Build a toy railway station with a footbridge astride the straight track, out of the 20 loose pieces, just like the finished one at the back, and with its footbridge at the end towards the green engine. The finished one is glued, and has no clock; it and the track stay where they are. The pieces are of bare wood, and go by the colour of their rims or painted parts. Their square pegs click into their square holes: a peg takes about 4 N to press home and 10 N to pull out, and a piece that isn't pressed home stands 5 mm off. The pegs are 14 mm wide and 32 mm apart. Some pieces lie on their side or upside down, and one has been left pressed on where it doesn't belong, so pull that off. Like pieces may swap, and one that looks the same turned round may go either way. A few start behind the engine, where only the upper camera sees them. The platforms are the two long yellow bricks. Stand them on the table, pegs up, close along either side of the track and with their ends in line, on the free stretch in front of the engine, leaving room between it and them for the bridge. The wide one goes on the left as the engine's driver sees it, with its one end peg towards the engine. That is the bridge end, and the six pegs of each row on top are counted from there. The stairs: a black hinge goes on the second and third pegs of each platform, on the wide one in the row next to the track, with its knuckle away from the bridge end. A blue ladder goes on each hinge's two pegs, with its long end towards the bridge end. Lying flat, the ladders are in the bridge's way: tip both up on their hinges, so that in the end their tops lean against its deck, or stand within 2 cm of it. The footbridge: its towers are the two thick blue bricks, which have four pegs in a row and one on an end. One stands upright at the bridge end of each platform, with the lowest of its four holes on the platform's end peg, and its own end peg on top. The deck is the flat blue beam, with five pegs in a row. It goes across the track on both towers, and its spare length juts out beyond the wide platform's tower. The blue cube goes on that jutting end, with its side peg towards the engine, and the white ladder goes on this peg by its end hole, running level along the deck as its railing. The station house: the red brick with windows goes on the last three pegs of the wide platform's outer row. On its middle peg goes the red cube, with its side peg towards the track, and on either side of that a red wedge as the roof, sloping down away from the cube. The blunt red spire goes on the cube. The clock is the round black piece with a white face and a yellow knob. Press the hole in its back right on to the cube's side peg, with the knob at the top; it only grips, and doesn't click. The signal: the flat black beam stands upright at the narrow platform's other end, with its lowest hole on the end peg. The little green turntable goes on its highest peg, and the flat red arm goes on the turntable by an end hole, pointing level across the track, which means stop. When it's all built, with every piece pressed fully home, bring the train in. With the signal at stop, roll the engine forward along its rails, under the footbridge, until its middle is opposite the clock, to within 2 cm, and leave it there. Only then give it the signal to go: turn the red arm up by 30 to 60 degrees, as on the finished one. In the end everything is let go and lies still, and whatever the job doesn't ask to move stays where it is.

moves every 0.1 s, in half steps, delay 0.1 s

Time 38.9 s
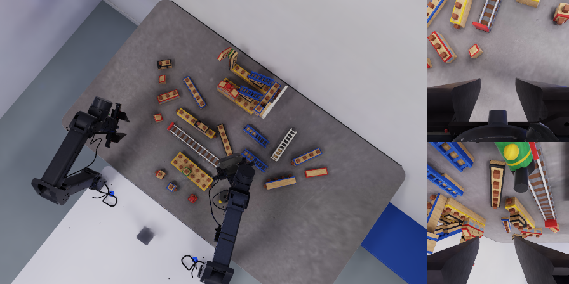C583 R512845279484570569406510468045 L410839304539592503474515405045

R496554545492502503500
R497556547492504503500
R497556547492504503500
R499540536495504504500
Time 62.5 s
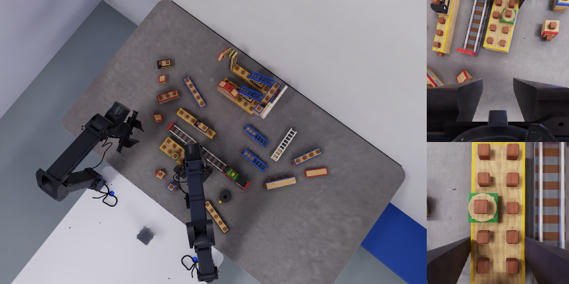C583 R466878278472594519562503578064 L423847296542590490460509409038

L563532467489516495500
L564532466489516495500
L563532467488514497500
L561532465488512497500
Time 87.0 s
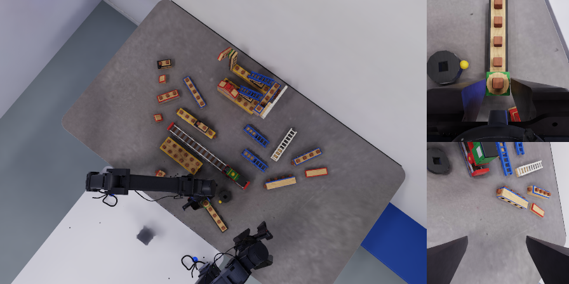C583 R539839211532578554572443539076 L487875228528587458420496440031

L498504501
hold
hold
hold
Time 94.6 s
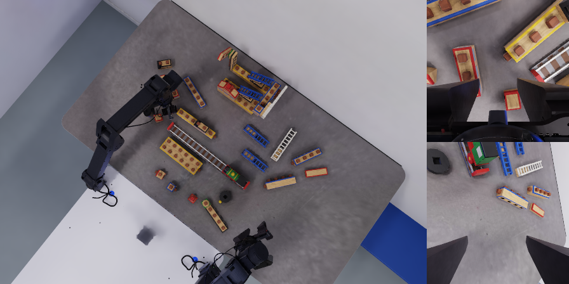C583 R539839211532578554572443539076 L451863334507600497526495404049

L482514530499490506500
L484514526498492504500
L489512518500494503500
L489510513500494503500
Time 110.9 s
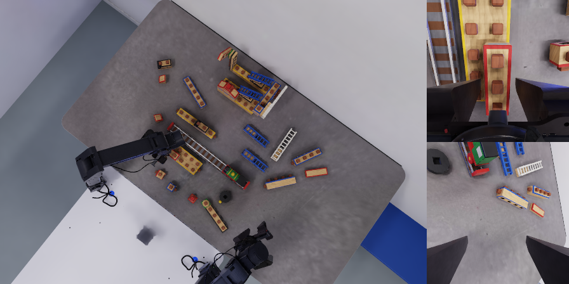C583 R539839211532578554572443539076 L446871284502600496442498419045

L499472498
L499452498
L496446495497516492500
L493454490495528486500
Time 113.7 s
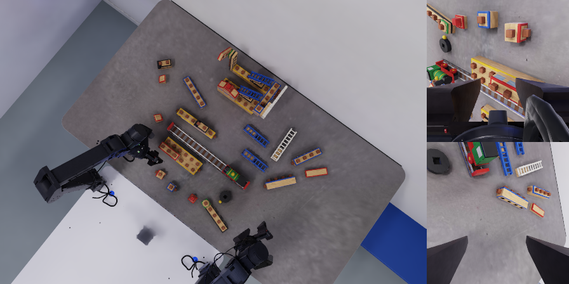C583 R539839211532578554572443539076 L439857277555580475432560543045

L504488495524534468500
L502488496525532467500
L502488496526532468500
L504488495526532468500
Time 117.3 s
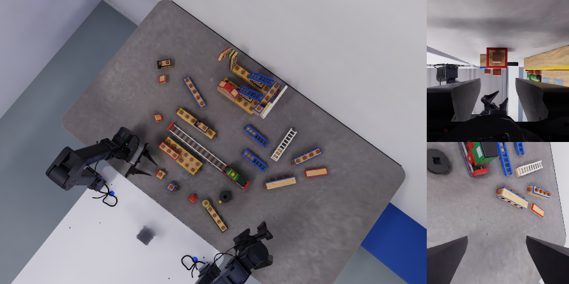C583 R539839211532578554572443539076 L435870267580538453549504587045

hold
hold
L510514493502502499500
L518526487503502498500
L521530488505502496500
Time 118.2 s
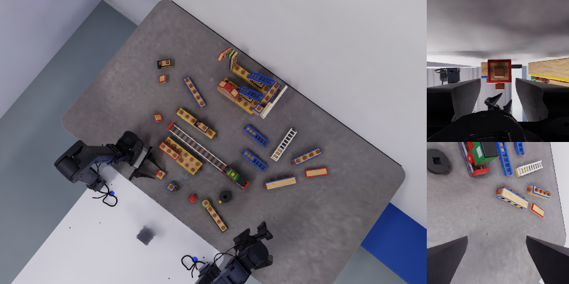C583 R539839211532578554572443539076 L439875264580536451552501586045

L512516499
L509516499
L509516499500496503500
L510516497
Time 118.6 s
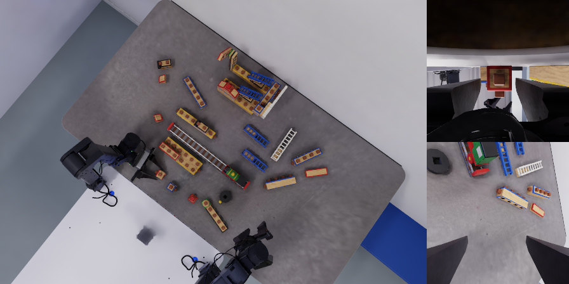C583 R539839211532578554572443539076 L440877263579536451552503586045

L508510501501498502460
L504506505501498502460
L501506504501498502469
L500506503501498502470
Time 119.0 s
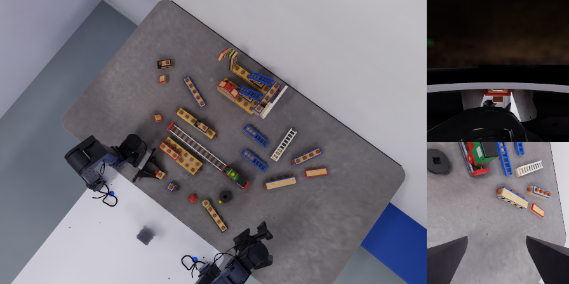C583 R539839211532578554572443539076 L441878262580535451551504586031

L500506503501498502470
L500506503502498503470
L500506503
L500506503
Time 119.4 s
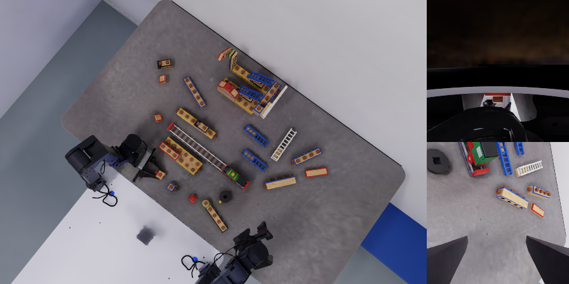C583 R539839211532578554572443539076 L441878262580535451551504586031

L500506503
L500504503
L500504503
L500504503
L500504503
L500504503
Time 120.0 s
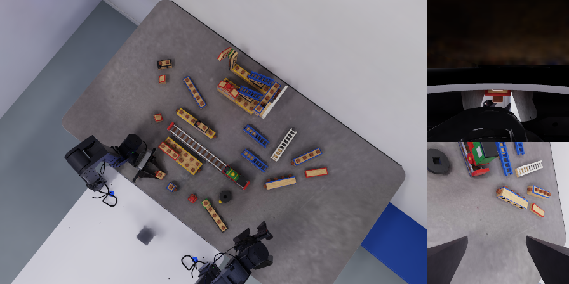C583 R539839211532578554572443539076 L441878262580535451551504586031

L500504503
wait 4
L501480502
L501458502
L505424506502494499490
L508398504500492493490
L513382508496482498490
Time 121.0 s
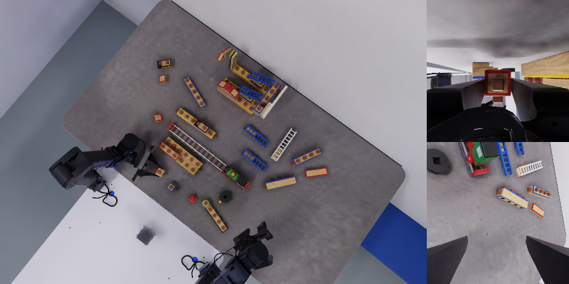C583 R539839211532578554572443539076 L442871266581542460545499589031

L513380511491478501490
L511402509481478511490
L509428506471480518490
L508450501466482522490
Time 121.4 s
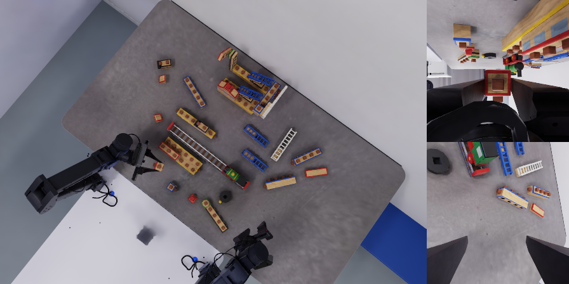C583 R539839211532578554572443539076 L443854271584548475528501596031

L510458500468484521490
L512466499468486521490
L513472498470488520490
L512478496471488521490
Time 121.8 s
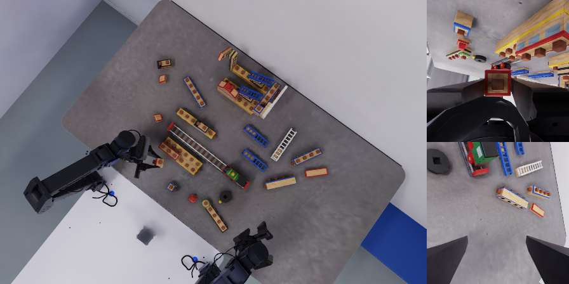C583 R539839211532578554572443539076 L444851275577560479511520597031

L512478496471488521490
L513478498471488521490
L516480498471488521490
L516482498472486523490
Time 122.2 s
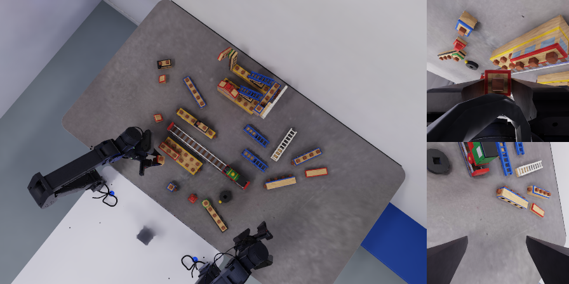C583 R539839211532578554572443539076 L444851277566572479493533594031

L516482498474486522490
L518482497475486523490
L518482497475486523490
L518482497478484524490
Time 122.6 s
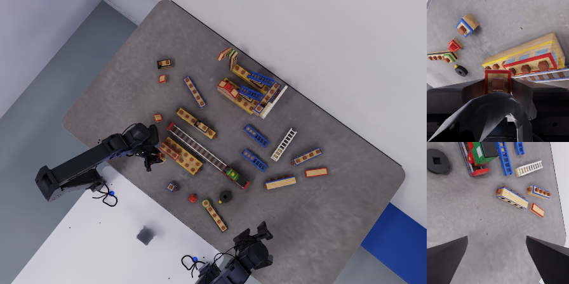C583 R539839211532578554572443539076 L444851280552583478475539588031

L518484497478482524490
L518486497479482525490
L518488497480482527490
L518490497480482527490
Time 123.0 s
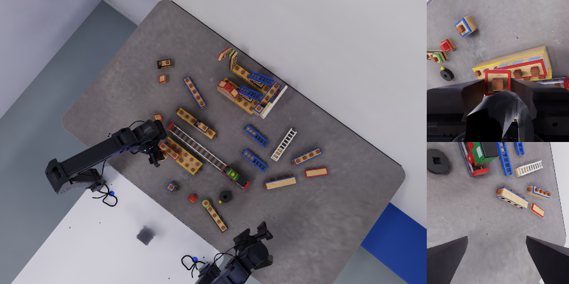C583 R539839211532578554572443539076 L444851282535591477455538581031

L518492497480482527490
L519494499483482527490
L519494499486482528490
L518496497487482529490
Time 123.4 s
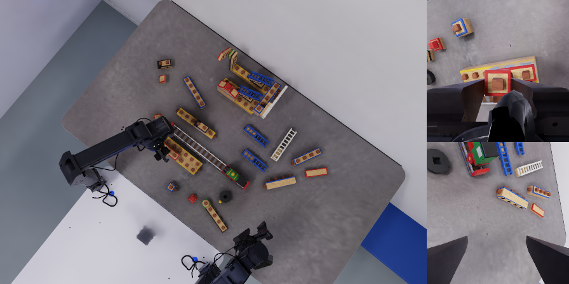C583 R539839211532578554572443539076 L444852285516596476439529574031

L518500497488480531490
L516502495489480533490
L516502495491480531490
L515506497492482533490
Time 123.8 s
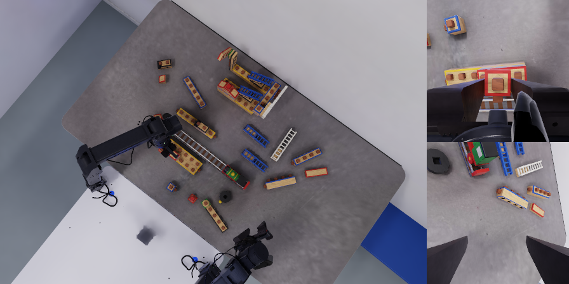C583 R539839211532578554572443539076 L445853288495597476427513567031

L515510497494482532490
L511508492492486520490
L511508485492490506490
L513508483490492500490
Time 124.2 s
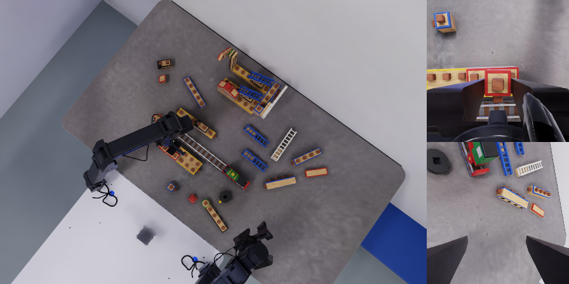C583 R539839211532578554572443539076 L445855290478595476421497562031

L515512484490494500490
L515516484490494500490
L517514485492494499490
L518512484490494497490
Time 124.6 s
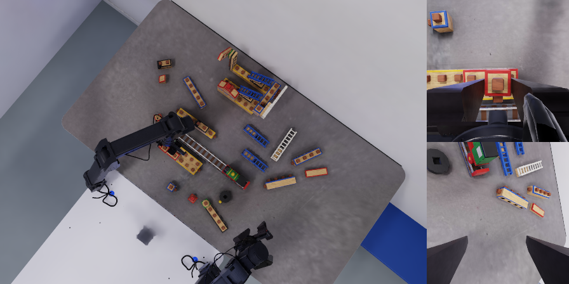C583 R539839211532578554572443539076 L445857290474593475421495561031

L518506484491494494490
L518502484493494493490
L517498483493494493490
L517498483491494494490
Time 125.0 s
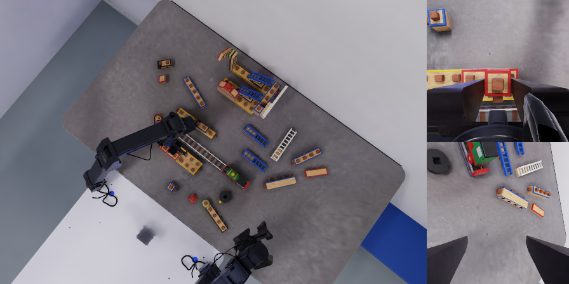C583 R539839211532578554572443539076 L445858290473593475421494561031

L515498484490494493490
L515498484490494493490
L512498486493496493490
L509500491495498496490
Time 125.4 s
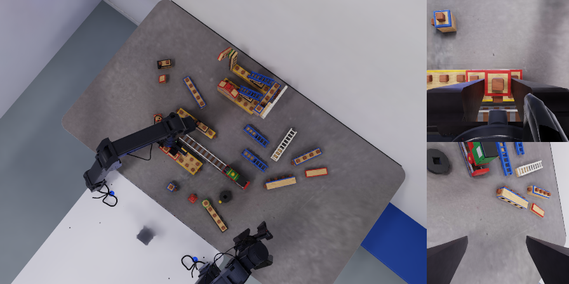C583 R539839211532578554572443539076 L446858288475593472420497560031

L505500496
hold
hold
hold
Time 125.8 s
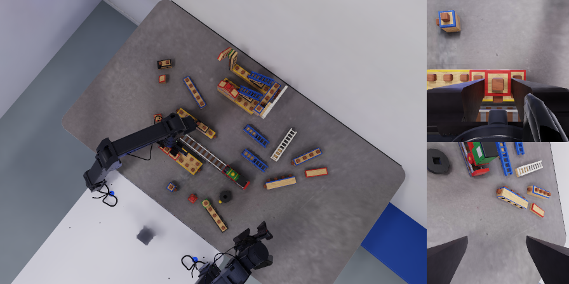C583 R539839211532578554572443539076 L447858288477593471420498559031

hold
L500504500501500502490
L501510502
L501512502
L501512502
L501510502
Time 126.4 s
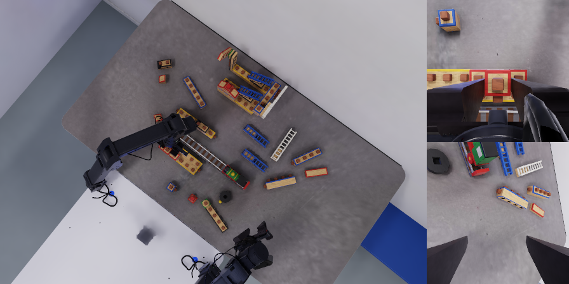C583 R539839211532578554572443539076 L447859288476593471419498559031

L501510502
L500510500
L498510501
L498510501
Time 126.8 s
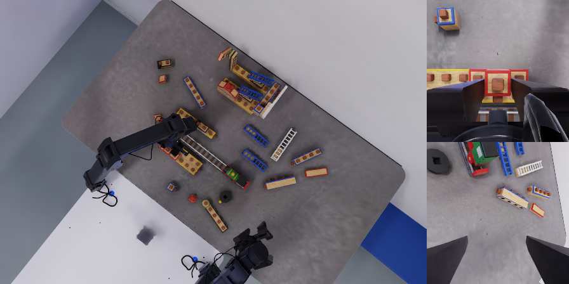C583 R539839211532578554572443539076 L447861288476593471419498559031

L501512502
L501508502
L501506502
L501504502
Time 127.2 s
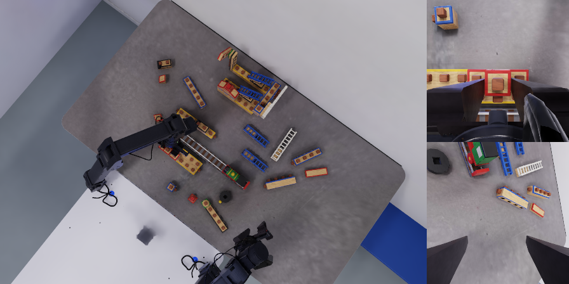C583 R539839211532578554572443539076 L447862288476593471420498559031

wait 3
L502512503
L505520504
L507524507503500500490
L509524509
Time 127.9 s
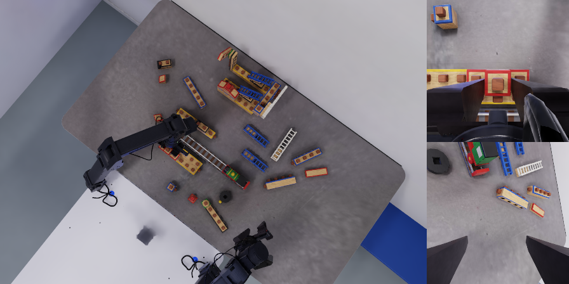C583 R539839211532578554572443539076 L447863288476593471419497559031

L509520509
L508520511502502496490
L507520510504502495490
L507518510507500493490
L509518509508500497490
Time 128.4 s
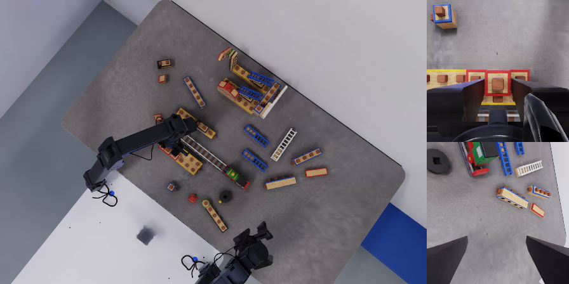C583 R539839211532578554572443539076 L447864288476593471419498559031

L509518509508500501490
L507514507504500502490
L504508505500500500490
L501504502
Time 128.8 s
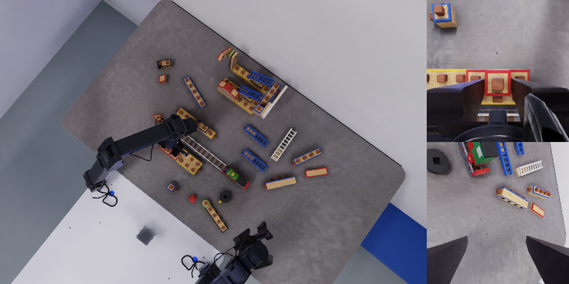C583 R539839211532578554572443539076 L447864288476593472419497559031

L500502500498500501490
hold
hold
hold
hold
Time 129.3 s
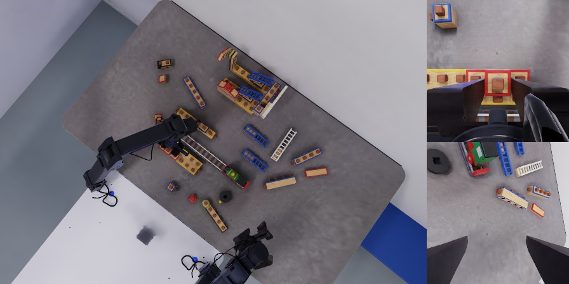C583 R539839211532578554572443539076 L447864288476593471419497559031

L500502500500500500514
L500502500500500500510
L500502500500500500508
L497496500
L497496500
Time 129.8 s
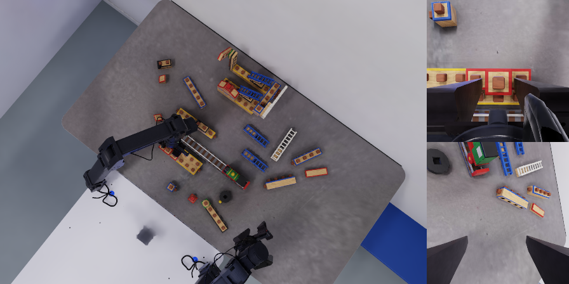C583 R539839211532578554572443539076 L447864288476593471419497559040

L497496500
L497492500
L498490501
L502468506502498496500
L505448511505496494500
L503452518507482493500
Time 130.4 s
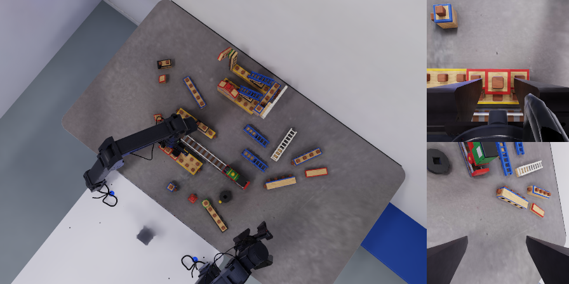C583 R539839211532578554572443539076 L447862288476593471419498559040

L495470521508468494500
L492490523508458497509
L494500522509456496509
L496506522509456496505
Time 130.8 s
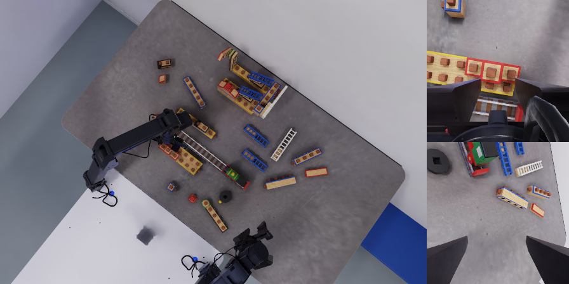C583 R539839211532578554572443539076 L446857291484595472409497542046

L498506524508454494500
L498506524508454494500
L496504522508454494500
L496504522508456494500
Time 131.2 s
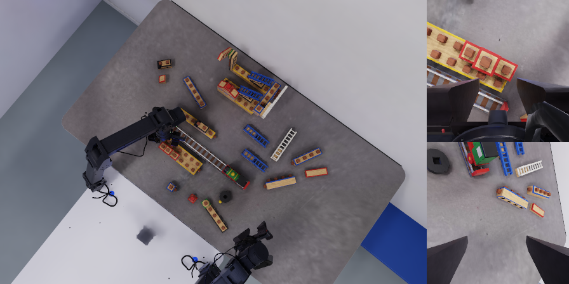C583 R539839211532578554572443539076 L444859294493596473401497515048

L496504525506454495500
L496504525505454494500
L496504525505454494500
L496504525507456493500
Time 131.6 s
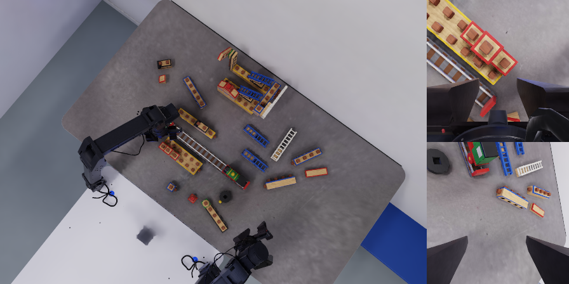C583 R539839211532578554572443539076 L442860297502597475401499487048

L497504527507456493500
L497504527504454492500
L497504527504454492500
L496504525503454490500
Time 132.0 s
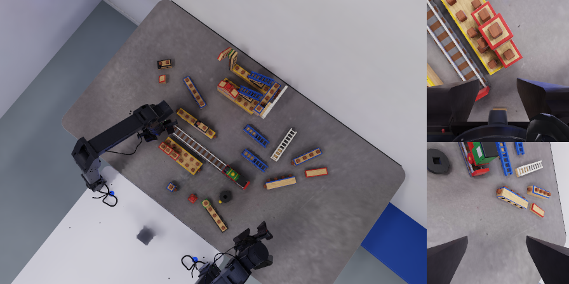C583 R539839211532578554572443539076 L440862300512597479408503461048

L496502525503456490500
L494502526501454492500
L494504526501454492500
L496504528501454492500
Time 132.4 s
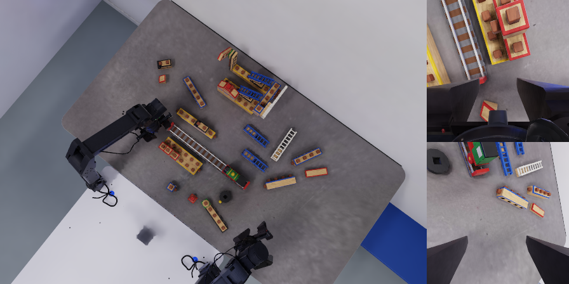C583 R539839211532578554572443539076 L439863303521596484423506437048

L496504528500456490500
L496502528500456490500
L493502527500456490500
L496502528499456488500
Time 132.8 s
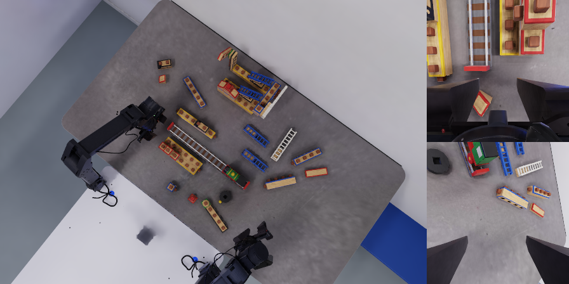C583 R539839211532578554572443539076 L438865306528595489443508418048

L496502528499456488500
L496502528499456488500
L493502527497456490500
L493502527496456488500
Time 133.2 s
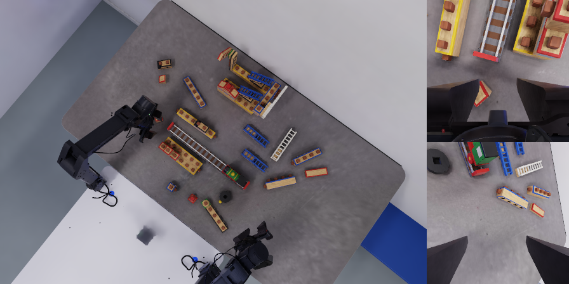C583 R539839211532578554572443539076 L436866310536593496468508406048

L493502527495456486500
L494502529497456485500
L494502529497456485500
L496500528495458486500
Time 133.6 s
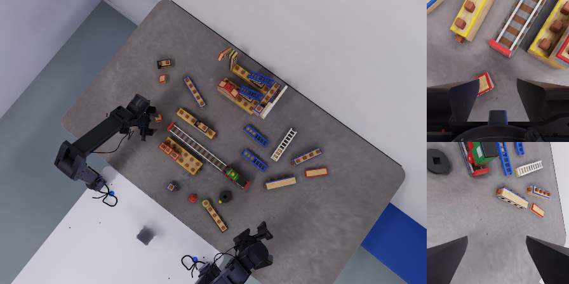C583 R539839211532578554572443539076 L435868314542591503495505400048

L496500525496464488500
L497498520497472490500
L497500517497476490500
L499500518497476490500
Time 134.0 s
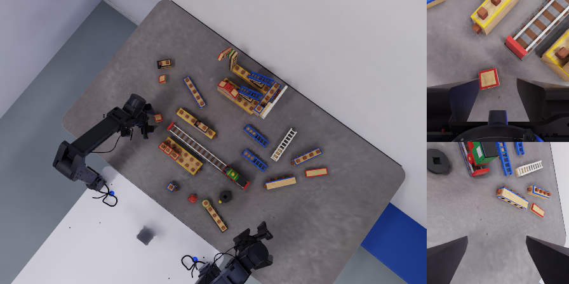C583 R539839211532578554572443539076 L434869317546588509516502401048

L499502518497476490500
L499500516499480491500
L500498510500488493500
L500496507500494497500
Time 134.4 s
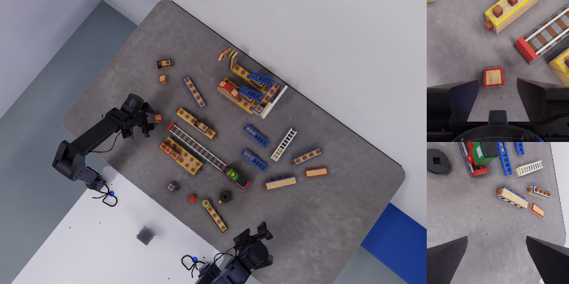C583 R539839211532578554572443539076 L434870319548587513529498404048

L502494506
L502494503
L502494503
L502494503
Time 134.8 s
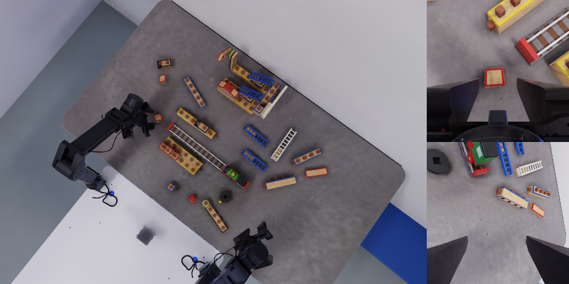C583 R539839211532578554572443539076 L434870320548586513530498405048

L502494503
L502496503
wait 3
L506516505500496497500
L510530510499494496500
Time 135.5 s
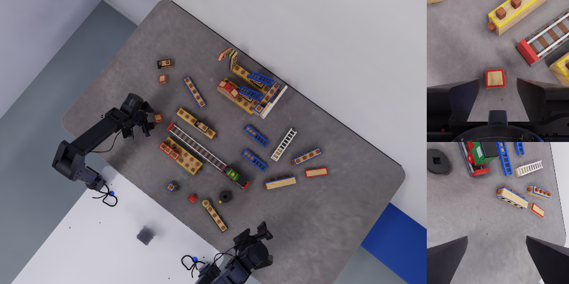C583 R539839211532578554572443539076 L435870320549586514531498405048

L509540509498492497500
L506536505496494498500
L504522505
L504520502
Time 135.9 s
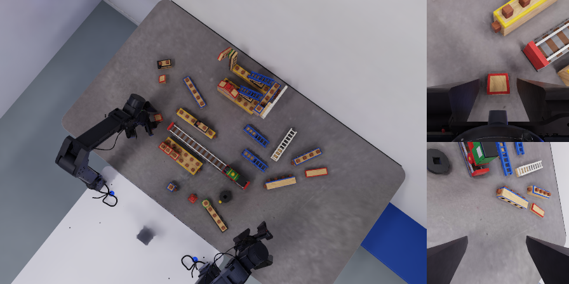C583 R539839211532578554572443539076 L436875322550585515534497406048

L503520500
L502522499
L503522498
L503522498
